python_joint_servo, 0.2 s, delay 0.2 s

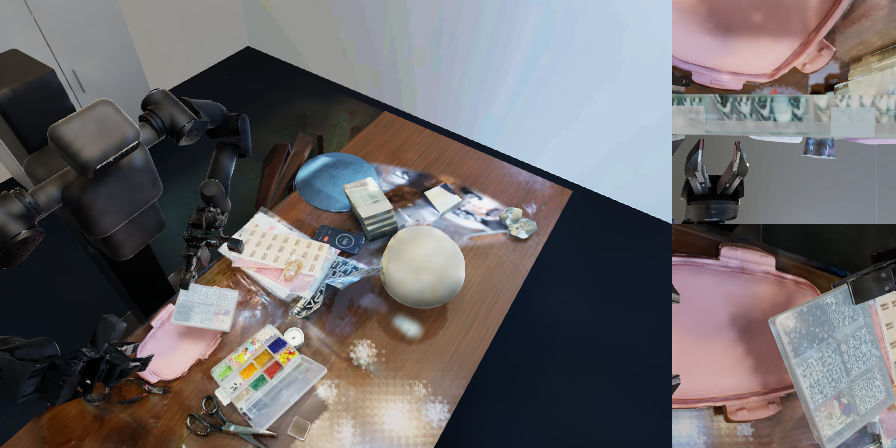R joints 28 -50 -9 -136 0 27 80, 254 -220 129, -7 64 -76, 100 4 -6, 45. L joints 27 51 -41 -132 104 6 0, 189 -16 114, 43 -88 -22, 14 -17 98, 23. Camera 891 -300 1148, -36 53 -77, 82 57 1
right.servo_j([0.489, -0.879, -0.158, -2.371, -0.007, 0.477, 1.391])
right.gripper.move(0.045)
left.servo_j([0.469, 0.887, -0.709, -2.304, 1.816, 0.113, -0.004])
left.gripper.move(0.023)

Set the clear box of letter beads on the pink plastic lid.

right.servo_j([0.407, -0.923, -0.057, -2.348, -0.008, 0.444, 1.431])
right.gripper.move(0.044)
left.servo_j([0.427, 0.858, -0.761, -2.247, 1.791, 0.238, 0.006])
left.gripper.move(0.000)
